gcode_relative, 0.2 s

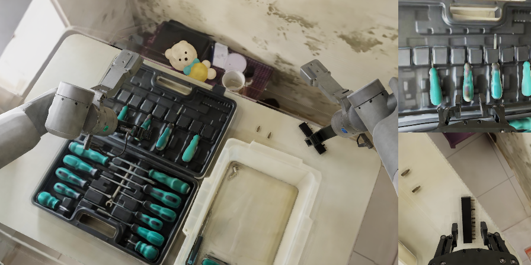R 519 -287 36, 15 15 -98, 70 -71 0, 36. L 437 118 59, 29 -22 -93, -20 -97 17, 29. Camera 132 -94 953, 34 7 -94, 21 -98 0

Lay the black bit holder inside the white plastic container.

T1 G91 G1 X2.1 Y1.6 Z-10.3 A0.0 B0.0 C0.0 S37.2
T2 G91 G1 X-9.3 Y10.6 Z32.9 A0.0 B0.0 C0.0 S29.4
